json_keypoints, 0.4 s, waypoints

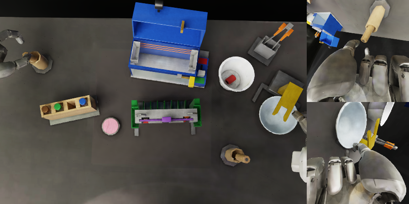R 416 -388 55, 51 37 -77, 5 89 46, 22, tips -51 -72 198, -48 -99 197, -29 -70 100, -9 -76 95, 9 -85 85. L 553 369 132, 37 -47 -80, 87 49 11, 31, tips -47 77 194, -44 115 194, -23 78 97, -4 79 91, 17 85 83. Camera 302 11 866, 16 1 -99, 4 -100 -1
{"right": {"points": [353.8, -432.7, 148.0, 414.5, -406.9, 45.6, 416.7, -370.0, 64.6], "thumb": [-51.1, -71.5, 198.2], "index": [-47.7, -99.3, 197.1], "middle": [-29.2, -70.4, 100.1], "ring": [-9.1, -75.5, 95.1], "little": [8.5, -84.8, 84.6]}, "left": {"points": [508.7, 426.4, 228.0, 575.3, 381.8, 135.1, 531.0, 357.0, 129.2], "thumb": [-46.8, 76.7, 194.4], "index": [-44.4, 115.3, 194.2], "middle": [-23.4, 77.6, 97.2], "ring": [-3.7, 78.8, 90.5], "little": [16.5, 85.4, 83.3]}}

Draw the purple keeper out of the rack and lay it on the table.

{"right": {"points": [354.2, -434.0, 148.9, 414.9, -409.1, 46.0, 417.1, -370.1, 66.2]}, "left": {"points": [512.7, 411.4, 229.0, 577.4, 365.2, 135.3, 530.3, 341.6, 129.4], "thumb": [-46.8, 76.9, 194.4], "index": [-44.2, 114.6, 194.0], "middle": [-23.5, 77.7, 97.2], "ring": [-3.6, 78.7, 90.6]}}
